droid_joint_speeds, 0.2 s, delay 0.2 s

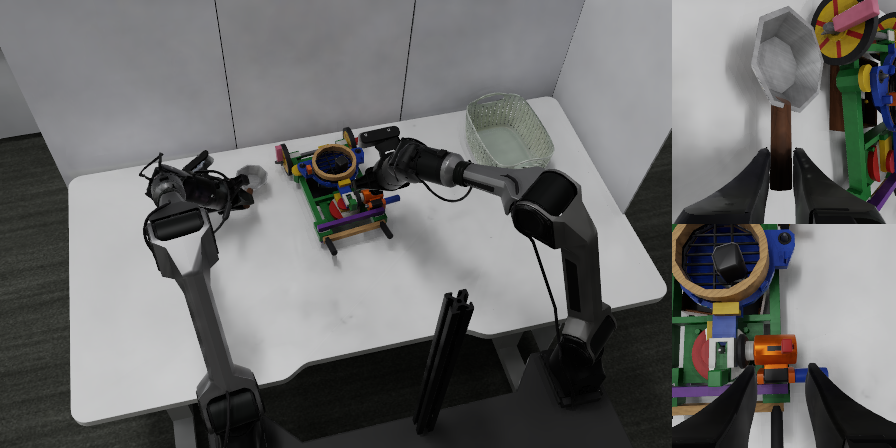R joints 40 114 -88 -25 44 46, 420 -49 135, 51 5 -86, 11 -99 0, 32. L joints 12 131 -93 -53 58 37, 489 229 59, 24 -64 -73, -4 -75 66, 14. Camera -433 230 1231, 57 -12 -81, -21 -98 0

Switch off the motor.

[0.00, 0.00, 0.00, 0.00, 0.00, 0.00, 0.67, 0.00, 0.07, -0.02, -0.02, 0.00, 0.03, 1.00]
